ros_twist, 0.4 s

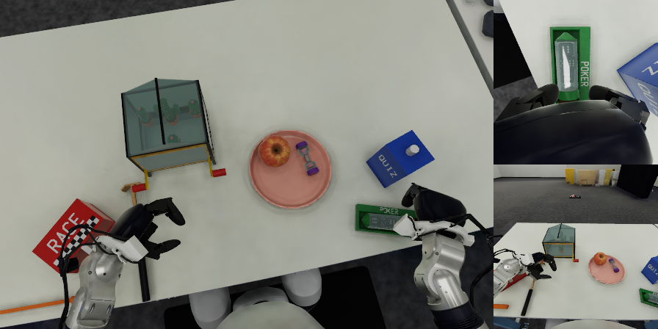R 219 -347 75, 6 15 -99, 95 -31 1, 37, tips -20 60 131, -21 104 125, -47 35 52. L 266 131 125, -27 -77 -57, 94 -33 0, 27, tips 21 67 131, 17 96 129, 49 36 55. Camera 181 6 755, 30 -5 -95, -18 -98 0

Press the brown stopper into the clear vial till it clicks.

right_twist: {linear: {x: -0.001, y: 0.000, z: -0.001}, angular: {x: 0.00, y: 0.00, z: 0.00}}
right_gripper: {position: 0.043}
right_thumb: {thumb_x: 0.000, thumb_y: 0.000, thumb_z: 0.000}
right_index: {index_x: 0.000, index_y: 0.000, index_z: 0.000}
right_middle: {middle_x: 0.000, middle_y: 0.000, middle_z: 0.000}
left_twist: {linear: {x: 0.000, y: 0.000, z: 0.000}, angular: {x: 0.00, y: 0.00, z: 0.00}}
left_gripper: {position: 0.033}
left_thumb: {thumb_x: 0.000, thumb_y: 0.000, thumb_z: 0.000}
left_index: {index_x: 0.000, index_y: 0.000, index_z: 0.000}
left_middle: {middle_x: 0.000, middle_y: 0.000, middle_z: 0.000}
